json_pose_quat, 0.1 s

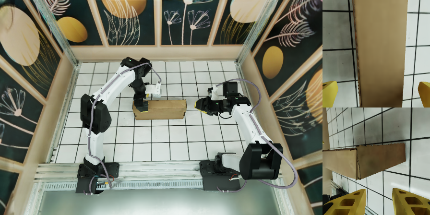R 269 -197 171, 33 66 -67, -1 -71 -70, 29. L 302 65 171, -17 -24 -96, -98 2 17, 89. Camera -165 5 951, 49 -2 -87, -2 -100 1
{"right": {"position": [0.269, -0.197, 0.171], "rotation": [0.374, -0.913, 0.069, -0.152], "gripper": 0.029}, "left": {"position": [0.302, 0.065, 0.171], "rotation": [0.145, 0.699, -0.700, 0.023], "gripper": 0.089}}

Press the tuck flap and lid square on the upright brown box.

{"right": {"rotation": [0.374, -0.912, 0.068, -0.153], "gripper": 0.030}, "left": {"position": [0.301, 0.066, 0.129], "rotation": [0.139, 0.707, -0.694, -0.020], "gripper": 0.090}}
